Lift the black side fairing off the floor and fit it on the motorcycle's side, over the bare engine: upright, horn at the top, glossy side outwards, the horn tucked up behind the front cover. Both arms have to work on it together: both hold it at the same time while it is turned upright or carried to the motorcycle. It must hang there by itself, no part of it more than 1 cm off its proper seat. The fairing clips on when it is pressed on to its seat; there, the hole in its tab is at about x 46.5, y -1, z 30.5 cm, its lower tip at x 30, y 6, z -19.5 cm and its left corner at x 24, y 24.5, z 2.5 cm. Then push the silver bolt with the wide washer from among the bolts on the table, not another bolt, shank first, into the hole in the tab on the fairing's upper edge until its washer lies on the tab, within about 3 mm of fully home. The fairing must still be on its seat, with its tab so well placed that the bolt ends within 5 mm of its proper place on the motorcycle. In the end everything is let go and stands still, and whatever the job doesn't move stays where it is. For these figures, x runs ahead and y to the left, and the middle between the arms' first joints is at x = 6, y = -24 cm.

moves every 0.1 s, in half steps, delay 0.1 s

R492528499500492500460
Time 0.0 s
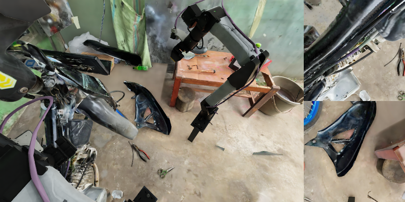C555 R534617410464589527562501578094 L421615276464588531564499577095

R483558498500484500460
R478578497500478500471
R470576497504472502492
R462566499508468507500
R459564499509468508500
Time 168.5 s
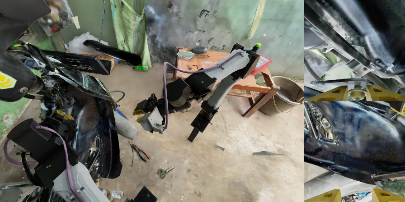C555 R484614315411545492456422545026 L418611317466537587435424507015

hold
L500500500500500500490
hold
L500500500500500500504
L501500502500500500514
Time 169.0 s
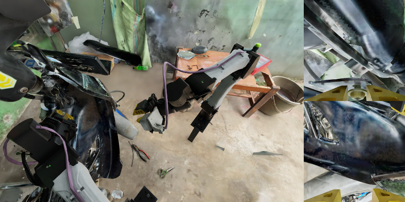C555 R484614315411545492456422545026 L418610317466536587435424507015

L500500500500500500510
L500500500500500500506
hold
hold
hold
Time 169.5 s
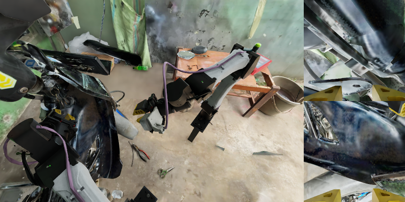C555 R484614315411545492456422545026 L418610317466536587435424507025

hold
L503498498
L506496498
L509494496
L512492493
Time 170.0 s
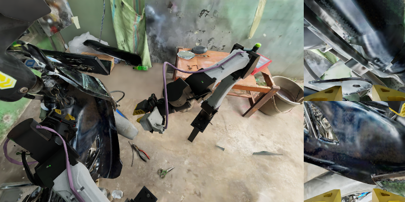C555 R484614315411545492456422545026 L418610317466536587435424507025

L515490493
L518490491
L516492491
L514496492
L510498493
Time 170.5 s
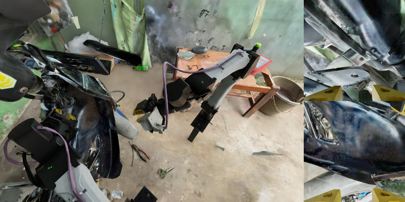C555 R484614315411545492456422545026 L420609316466535587436423506025

L508500494
L508498494
L508498494
L506498495
L506496495
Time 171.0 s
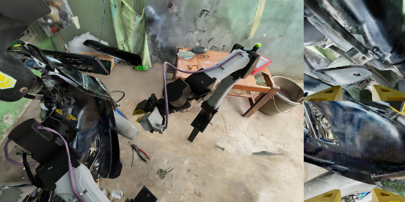C555 R484614315411545492456422545026 L420609316466536587436424506025

L504498499
hold
hold
hold
L500496500
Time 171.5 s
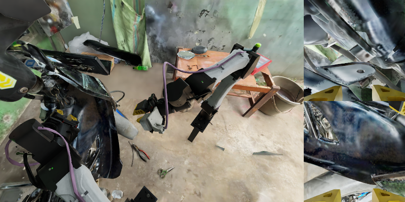C555 R484614315411545492456422545026 L421609315466537587435424507025

L500496500
L500496500
L500496500
L500496500
L500496500
L500496500
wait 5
R516524505495500496500 L502498499500502500500
R532550509488498491500 L505496496500504500500
R538562511486498491500 L506494495499506498500
R544568512480498487500 L508496494499508498500
R543564507477498490500 L508498491497510500500
R539556505476498491500 L508504491497508500500
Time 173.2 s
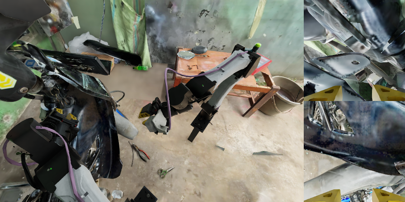C555 R489624316414550489451427548026 L422607315468536587435424507025

R538564507474498489500 L510504490497510500500
R538566507474498489500 L510502490497510500500
R532560506477498490500 L507500490498510501500
R532566503476498488500 L510500490497510502500
R530568503473498488500 L512502489497512502500
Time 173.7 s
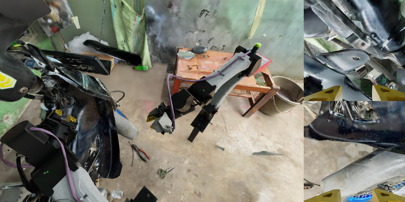C555 R496637319418555484446436555026 L422606313470537588435425510025

R530564503476498491500 L510502490498510501500
R530568503474498489500 L510502487498508501500
R527568499472498489500 L513502488498508501500
R524560499474498489500 L512504489498506501500
R524566499473498488500 L510504487
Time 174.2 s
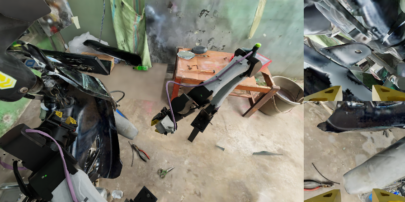C555 R501652321423560478441448562026 L424605311473537589436424512025

R525568496472496489500 L508506484
R523562497473496491500 L506508485
R524566495474496489500 L506510485
R518562491473496491500 L508512487496506498500
R518566494474496489500 L506512485496506498500
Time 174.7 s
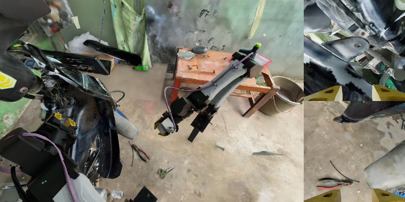C555 R505665322428562470438460567026 L425604309473536589436424511025

R515550493481496492500 L506512488
R513536490482496493500 L507508490
R510530490484496495500 L508506491
R512538496485498494500 L506504491
R516540498488498491500 L504506492
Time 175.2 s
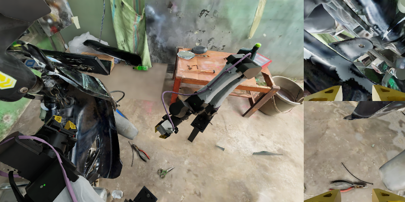C555 R507674322431563464435470570026 L425605307473537589436424513025

R516534498488498494500 L505506494
R513526498488498494500 L505506494
R513526498490498493500 L505506494
R513528498491498494500 L504506495
R516530498492496493500 L504508495
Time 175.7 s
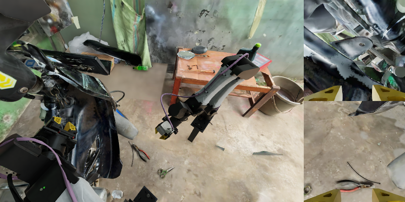C555 R507678322432562461435474571026 L426605306474537589436424513025

R516526501492498493500 L502508496
R514518499494498495500 L502508496
R514512499495498496500 L503508498
R516514501496498495500 L503508498
R517516502497498492500 L503508498
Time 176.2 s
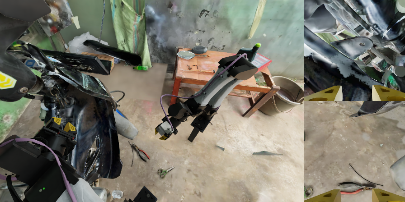C555 R507679322432561459435475572026 L426605305474537589436424513025

R517518502497498492500 L502506499
R516516501498498494500 L503506500
R510510500 L501506502
R504504499 L500506500
L500506500
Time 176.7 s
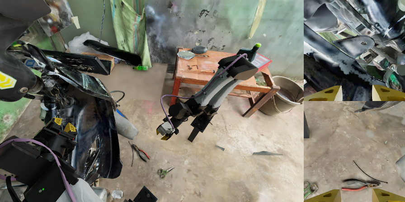C555 R509681322434563458433478571026 L426605305475537589436424514025

L500506500
L500506500
L498504501
hold
hold
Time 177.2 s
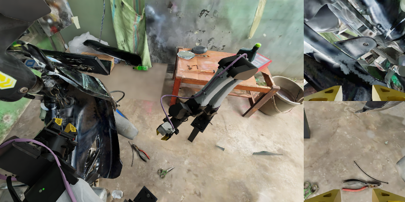C555 R509681322435563458433478571026 L426605305475538589436424514025

hold
R477496490512504503518 L508500484494498509515
R455490481523506507518 L517498467486496518515
R431482472532510513510 L524496452481496525509
R420472471539510518500 L524494442476494528500
R419476476543512517500 L517496439473494531500
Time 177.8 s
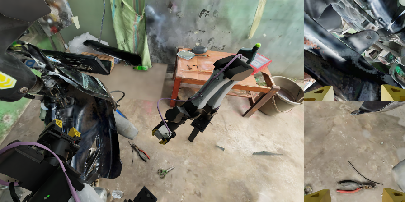C555 R503681318433564463435472570043 L429605301472540587442420518039

R423482481547514515500 L514494439471494532500
R425486481549514515500 L512490440473494533500
R427488480549514515500 L512488440473494533500
R429488479549514515500 L510486440473494533500
R429488479549514515500 L507486440470496533500
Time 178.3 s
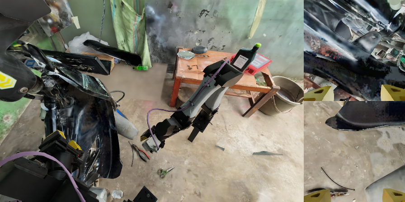C555 R487678310425564482442450564043 L433604290462546580457414528039

R427486477549514515500 L505486441470496533500
R429486476551514514500 L504486442470496533500
R428488474551514514500 L504486442470496533500
R429488473551512514500 L502482440470498533500
R431490472552512513500 L500478440470498533500
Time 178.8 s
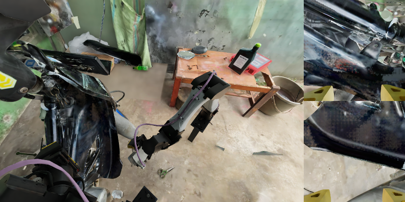C555 R471677302418558502452431554043 L434601279450549571472413540039

R431490469552512513500 L500476440473500533500
R432488466552514513500 L500476447471504532500
R433488465552514513500 L501476449473506531500
R460490480543510507500 L505480471480510523500
R464492482540510507500 L502482473481510522500
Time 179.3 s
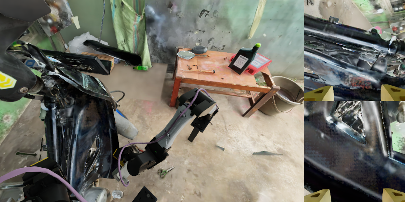C555 R455676293414547519462416538043 L432597266436549559486417553039

R467492483539510505500 L501484479482510519500
R459492473538510507500 L497480472483506521500
R479496483531508504500 L499482486489508516500
R489498488528506501500 L500484490490508513500
R490496490527506502500 L498484491491508512500
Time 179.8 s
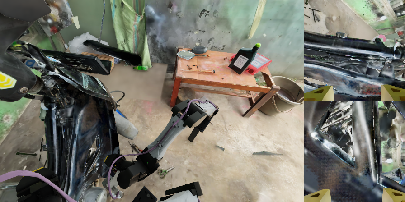C555 R447676289413540529467409526043 L432595260432548555494421561039

R483492485525506503500 L496482488491506512500
R486494485524506502500 L497484490493506510500
R492496486523506500500 L498486494494506509500
R496498488520506500500 L498486494494506509500
R496498488520506500500 L498484494494504509500
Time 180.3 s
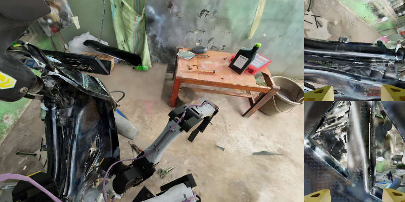C555 R443676286412535533470407519043 L431593258430547554499424565039

R496500488520506500500 L498484494494504509500
R499500488518504501500 L499486496496504508500
R505500494517504499500 L499488498496504505500
R509498496514504499500 L500490500
R508496494510504500500 L500490503
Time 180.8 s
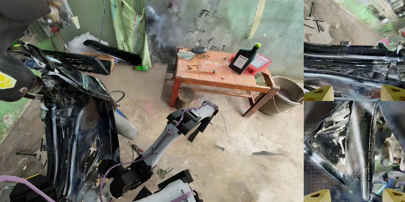C555 R441676285413533536471406515043 L430592256429546553502426567039

R508496494510502500500 L500492503
R508498494510502500500 L500490503
R509502496509502498500 L500492503
R506502498506502498500 L500494503
L501498502
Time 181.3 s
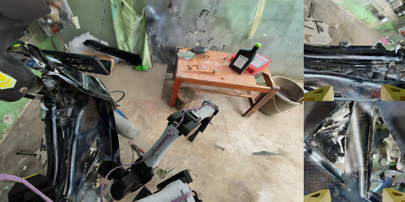C555 R441676284413531537471405512043 L430591256429545553503426567039

R498498504
R498498504
hold
hold
hold
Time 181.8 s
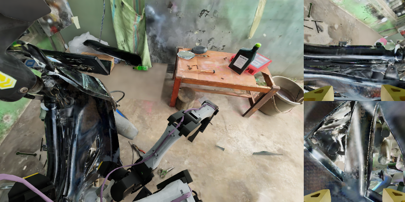C555 R442675284413531538470405511043 L431591256429545554503426567039

R479506509
R461510517497500502500
R446516521
R439518526497498502500
R449512522495496504500
R457506513495494504500
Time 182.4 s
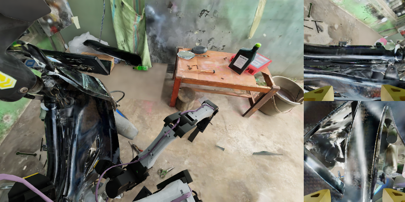C555 R435678287414531540471405510043 L431591256429545554503426567039

R464500502494492505500
R465498497494492505500
R471498495494492505500
R475500494494494505500
R476502501492494503500
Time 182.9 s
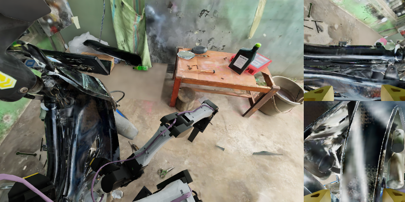C555 R430680289413530539472405510043 L431591256429545554503426567039

R474500505492496503500
R474500505494496502500
R475500504495496504500
R483502501495496504500
R487504500496494501500
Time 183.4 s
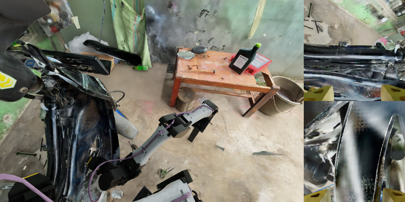C555 R427680290412529538473404511043 L431591256429545554503426567039

R489500498494494502500
R490498497494496502500
R489498498494496502500
R490498500494496502500
R492498499495498504500
